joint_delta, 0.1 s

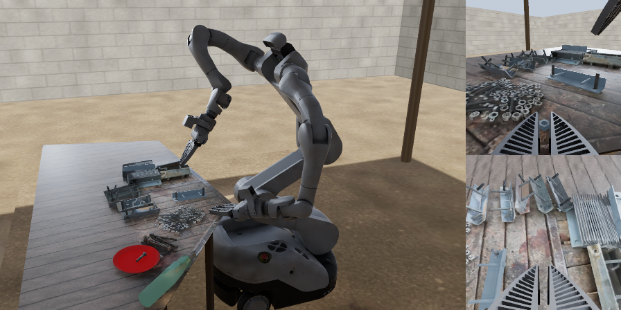R joints 72 -14 -145 -146 161 46 -49, 439 -54 140, 55 2 -84, 3 -100 0, 12. L joints 20 74 113 -78 -58 -68 -7, 381 234 13, 67 -69 -26, -72 -70 0, 14. Base. Camera 839 1793 854, -31 -89 -34, -94 33 0

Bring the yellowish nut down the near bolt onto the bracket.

R500500500500500500500501 L490524502463520514507487 B500500500
